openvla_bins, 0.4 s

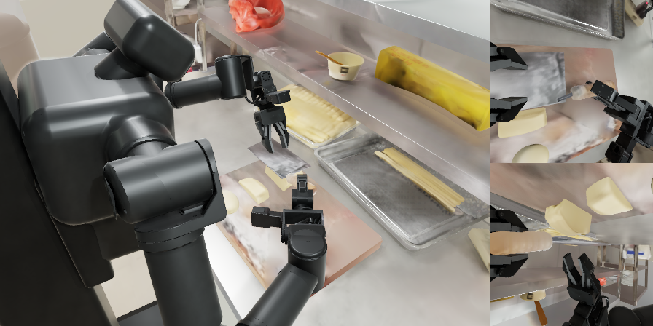R 160 56 997, 13 -54 83, -7 -84 -54, 29. L 101 -51 1099, 27 95 17, -90 31 -31, 41. Camera 818, 0 -78 -63

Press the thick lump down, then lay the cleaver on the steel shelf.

146 129 154 125 123 135 0 145 132 157 125 122 134 96
